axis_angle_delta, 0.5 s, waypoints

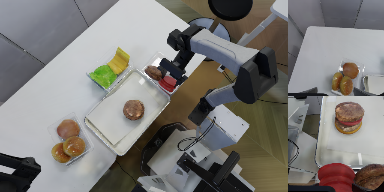R 213 -256 68, -3 69 -72, 100 -2 -6, 67. L 347 300 297, 72 2 -69, 3 -100 0, 74. Camera 153 5 765, 15 -18 -97, -77 -64 0

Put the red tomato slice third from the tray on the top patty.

right position: 0.1 0.1 -0.4; rotation: 0.24 0.97 0.06 0.9; gripper: 6.8
left position: 0.0 0.0 0.0; rotation: -0.27 0.91 0.33 0.1
